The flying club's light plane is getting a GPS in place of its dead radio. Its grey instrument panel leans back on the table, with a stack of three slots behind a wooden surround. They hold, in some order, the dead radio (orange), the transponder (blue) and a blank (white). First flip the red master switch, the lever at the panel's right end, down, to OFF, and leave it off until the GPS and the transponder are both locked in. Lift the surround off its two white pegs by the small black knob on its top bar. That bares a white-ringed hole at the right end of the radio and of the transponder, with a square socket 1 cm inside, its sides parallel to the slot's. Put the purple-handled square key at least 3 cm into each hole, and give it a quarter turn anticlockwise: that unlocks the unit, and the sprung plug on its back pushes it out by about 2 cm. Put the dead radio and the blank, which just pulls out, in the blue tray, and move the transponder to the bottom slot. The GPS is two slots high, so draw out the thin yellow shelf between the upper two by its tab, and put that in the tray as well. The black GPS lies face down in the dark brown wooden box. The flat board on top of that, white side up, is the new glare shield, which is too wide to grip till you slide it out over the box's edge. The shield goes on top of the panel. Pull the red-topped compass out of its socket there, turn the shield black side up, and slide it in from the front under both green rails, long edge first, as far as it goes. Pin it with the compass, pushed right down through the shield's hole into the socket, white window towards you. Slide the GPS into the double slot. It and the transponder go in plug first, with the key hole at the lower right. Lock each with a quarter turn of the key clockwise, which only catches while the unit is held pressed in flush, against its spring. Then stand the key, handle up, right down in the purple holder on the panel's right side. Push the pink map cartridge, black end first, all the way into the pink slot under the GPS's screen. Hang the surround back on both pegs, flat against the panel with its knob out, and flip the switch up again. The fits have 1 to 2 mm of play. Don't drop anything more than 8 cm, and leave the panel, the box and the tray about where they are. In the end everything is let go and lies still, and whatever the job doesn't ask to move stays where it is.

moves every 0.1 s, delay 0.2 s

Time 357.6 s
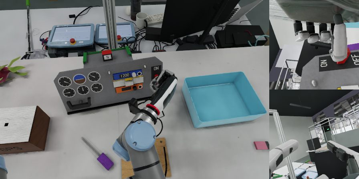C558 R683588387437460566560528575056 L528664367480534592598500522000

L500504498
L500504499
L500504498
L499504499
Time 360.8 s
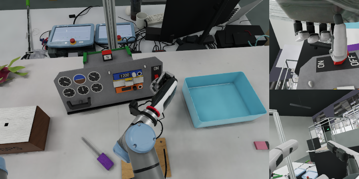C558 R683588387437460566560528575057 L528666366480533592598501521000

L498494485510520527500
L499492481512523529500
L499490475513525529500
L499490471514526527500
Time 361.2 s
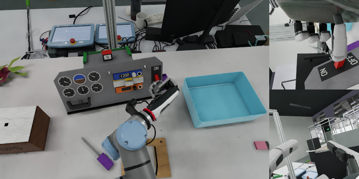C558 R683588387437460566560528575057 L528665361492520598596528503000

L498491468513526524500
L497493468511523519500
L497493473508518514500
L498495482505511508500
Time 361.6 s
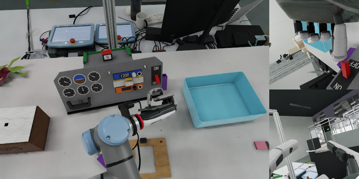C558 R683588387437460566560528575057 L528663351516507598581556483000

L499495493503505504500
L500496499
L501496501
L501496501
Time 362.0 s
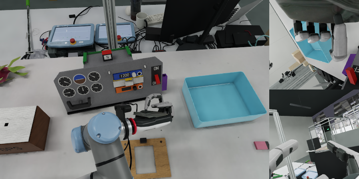C558 R683588387437460566560528575057 L527663344531503595569568475000

L501496501
L501496501
L501498501
L501498501
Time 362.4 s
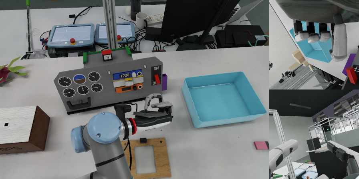C558 R683588387437460566560528575057 L527662344531503595569568475000

L501498501
hold
hold
L496502501502501501500
L485505505506504505500
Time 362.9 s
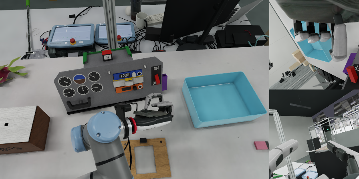C558 R683588387437460566560528575057 L527661344532503595569568475000

L469511510512508511500
L454515513518512517500
L444519512521515520500
L439520509522517520500
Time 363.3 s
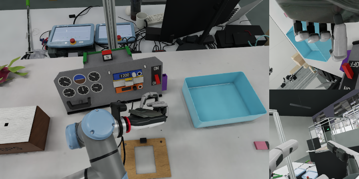C558 R683588387437460566560528575057 L521663346538497593561576478000

L439520505521517519500
L445517501518516517500
L455514498514513514500
L469510498509509509500
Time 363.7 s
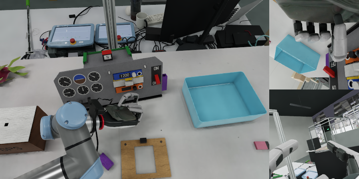C558 R683588387437460566560528575057 L500670349558485580537592490000

L484506498504504504500
L495502500
L498501500
L498501500
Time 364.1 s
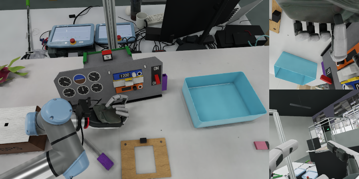C558 R683588387437460566560528575057 L491672348567484572527596497000

L498501500
L498501500
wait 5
R496501501500499501500
R484504502499497504500
R465508504498494508500
R444513504497491512500
R426518504496488516500
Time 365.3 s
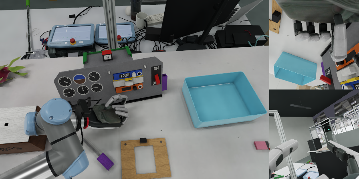C558 R680589388437458565558530576057 L490673348567484572527596496000

R412523501494486520500
R400528497492484524500
R389533490489482527500
R382538482486481530500
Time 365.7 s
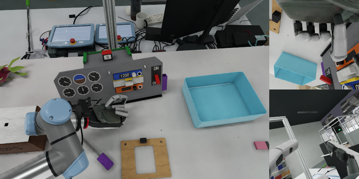C558 R654596388437449559539545580057 L490673348567484572527596496000

R377542473482481532500
R374546463478481533500
R373548453475482533500
R375550442472482533500
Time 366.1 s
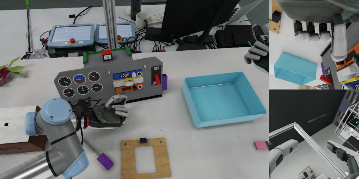C558 R612610381445438556499568574057 L490673348567484572527596496000

R378551433469483533500
R384551424466483532500
R389549416464484530500
R397545410464485527500
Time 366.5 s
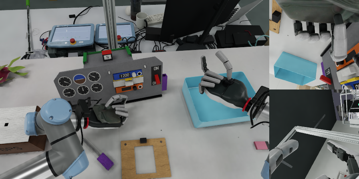C558 R568628359457441568455579541057 L490673348567484572527596496000

R406540406464486524500
R417535406465487522500
R428529408466488519500
R438523413469490516500
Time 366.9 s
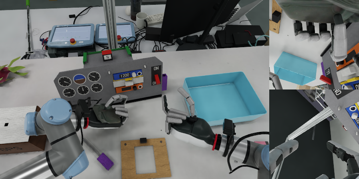C558 R532644326459462583427568495057 L490673348567484572527596496000

R449516423473491512500
R460512435478493510500
R471507451484495507500
R482504469490497505500
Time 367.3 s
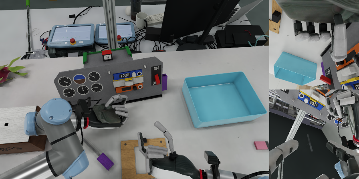C558 R511652296453486587419546464057 L490673348567484572527596496000

R492500487496499502500
R498500497
hold
hold
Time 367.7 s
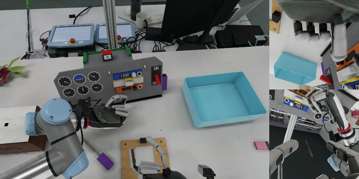C558 R505654286451494587418537456057 L490673348567484572527596496000

hold
R496503499498499501500
R486514497493497502500
R472530495486493504500
R460543493480490504500
R454550491477488504500
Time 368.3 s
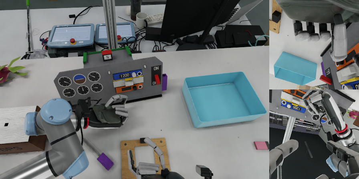C558 R502657285449498586419533452057 L490673348567484572527596496000

R451551490475488503500
R454549490476487502500
R459542490478488500500
R469533492483490499500
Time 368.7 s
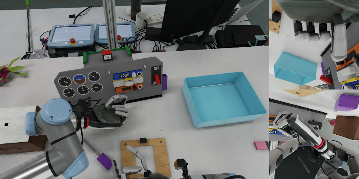C558 R486674281437519575426514434057 L490673348567484572527596496000

R481520495489494499500
R492509499495497499500
R498502500
hold
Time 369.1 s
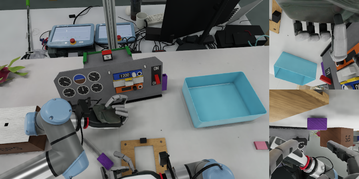C558 R476685278429533563434501425057 L490673348567484572527596496000

hold
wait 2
R497510502
R492529503
R490538504
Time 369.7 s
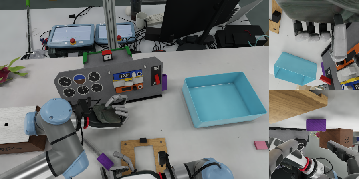C558 R476686278429534562434500425057 L490673348567484572527596496000

R493526501
R498508499
hold
hold
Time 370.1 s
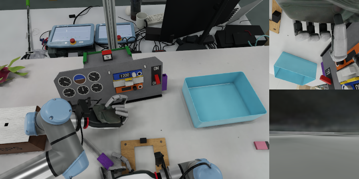C558 R473695279429534562434500425057 L490673348567484572527596496000

hold
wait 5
R500500500500500500460
R500500500500500500460
R500500500500500500470
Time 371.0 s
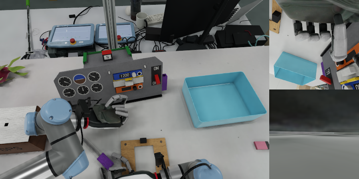C558 R473695279429534562434500425046 L490673348567484572527596496000

R500500500500500500473
R500500500500500500473
R500500500500500500473
hold
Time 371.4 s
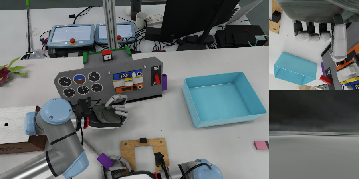C558 R473695279429534562434500425035 L490673348567484572527596496000

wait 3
R502497499
R509487494500501501490
R519473488
R530457482501501502490
R537444478502501502490
R542432476502501503490
R544423475501502503490
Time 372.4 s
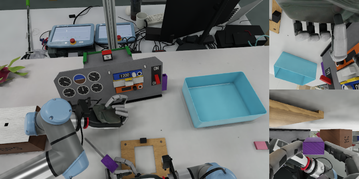C558 R481684274429532563434499425036 L490673348567484572527596496000

R545417476501502503490
R542416478501502502490
R537420481502501502490
R530429485
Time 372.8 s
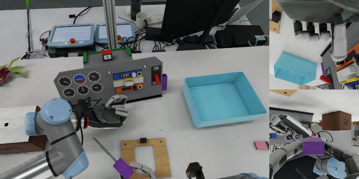C558 R494660267429529565432498427036 L490673348567484572527596496000

R523443489501501502490
R514463494
R506484497
R502497499
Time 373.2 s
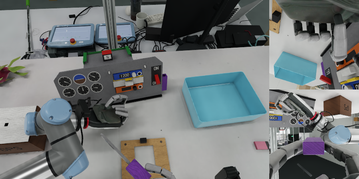C558 R506634261429526566431498427036 L490673348567484572527596496000

hold
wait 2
R500511513498503497490
R503538546493511492490
R509567591486522485490
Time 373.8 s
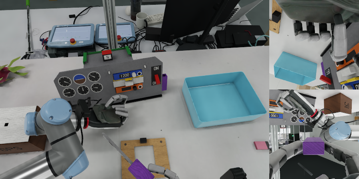C558 R508630260430526566431497428036 L490673348567484572527596496000

R519579625482531483490
R514549589488522489490
R519537587489523492490
R522526581489523494490
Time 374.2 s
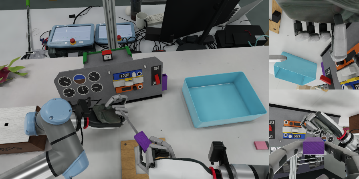C558 R511651291455547576414501449036 L490673348567484572527596496000

R523524585489525494490
R511507540495512498490
R503502510499503500490
R501500501
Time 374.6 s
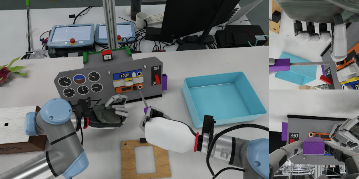C558 R518661318480559578404503473036 L490673348567484572527596496000

hold
hold
hold
hold
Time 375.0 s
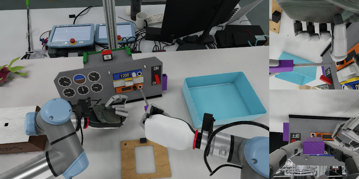C558 R518661320481560578403502474036 L490673348567484572527596496000

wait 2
R498503505500502502490 L500501502
R497506509500503505490 L499503504
R497505508500502505490 L499503503
R497504505 L500502505
R498503506 L501502506
R498503509 L500503509
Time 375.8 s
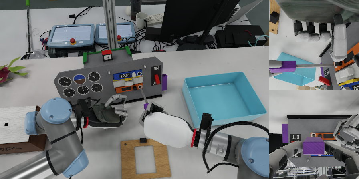C558 R518663322480559578403498476036 L490674349567484572526596496000

R497502509 L500503508
R497503509 L500502508
R497503509 L500501507
R497502508 L500501506
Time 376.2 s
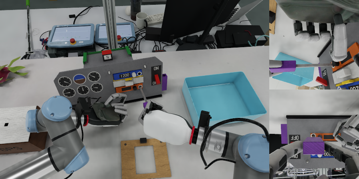C558 R517664325480559578403498476036 L489675351567484572526596496000

R498501505 L501500504
R498501505 L502500502
R498501505 L502499501
R498501506
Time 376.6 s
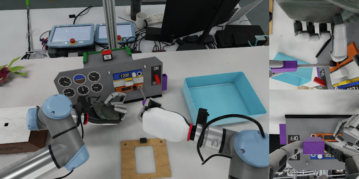C558 R516665328480559578403498476036 L489676353567484572526596496000

R497501505
R498500503
R498500502
R498500502
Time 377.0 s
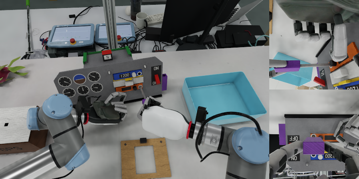C558 R516666330480559578403498476036 L489676354567484572526596496000

R498500503
R497500503
R498500503
R498500503
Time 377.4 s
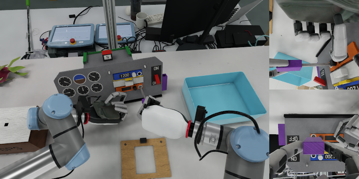C558 R516666331480559578403498476036 L489675354567484572527596496000

R498500502
R498500502
R498500502
R498500503
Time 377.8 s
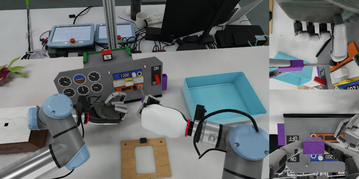C558 R516666332480559578403498476036 L489675354567484572527596496000

R498500503
R498500503
R498500502
R498500502
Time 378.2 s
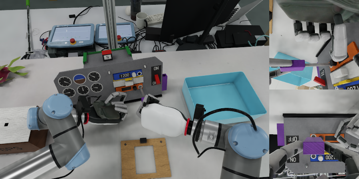C558 R515667333480559578403498476036 L489675354567484572527596496000

R498500502
R498499501
hold
hold
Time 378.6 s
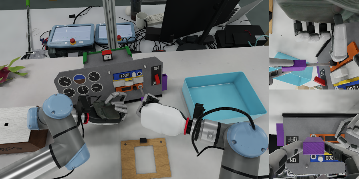C558 R515667333480559578403498476036 L489675354567484572527596496000

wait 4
R499499500502498493490
R499500500503495486490
R499500500505493480490
R500500500505493480490
R500500500505493479490
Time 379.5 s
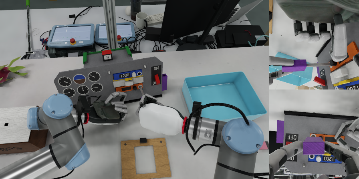C558 R515667333483559579404509473036 L489675354567484572527596496000

R501501501505493479490
R501501501505493479490
R502501501505493480490
R502501501505493480490
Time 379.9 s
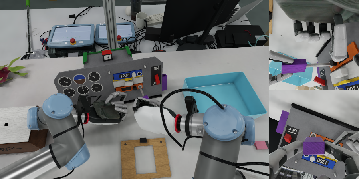C558 R514667333491557582413535466036 L489675354567484572527596496000

R502501502505492480490
R502501502505492479490
R502501501505493479490
R502500501505493479490
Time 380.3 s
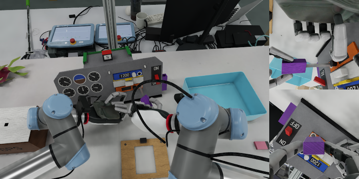C558 R514667333496553585428557461036 L489675354567484572527596496000

R502501500505493479490
R502501501505493479490
R502501501505493480490
R502501501505493480490
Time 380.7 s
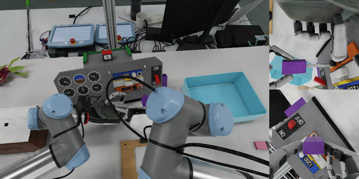C558 R514667333501549587446574460036 L489675354567484572527596496000

R502501500505492479490
R502501500506492479490
R501500500505492479490
R501500500505493480490
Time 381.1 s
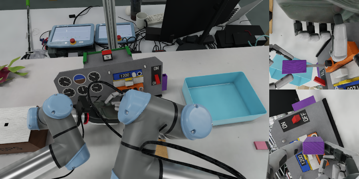C558 R514667333504541591473588461036 L489675354567484572527596496000

R501500501505493479490
R501500501505493479490
R501500501505492479490
R501500500502498494490
